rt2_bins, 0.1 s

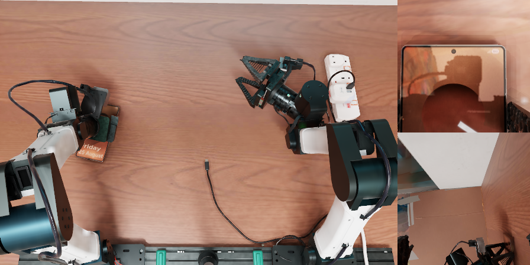R 441 -85 149, 62 78 -2, -4 0 -100, 95. L 357 297 14, 47 -11 -88, -22 -98 1, 78. Camera 31 35 888, 32 -1 -95, 1 -100 1

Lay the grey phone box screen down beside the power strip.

0 128 128 128 128 128 128 0 129 125 140 125 127 128 155
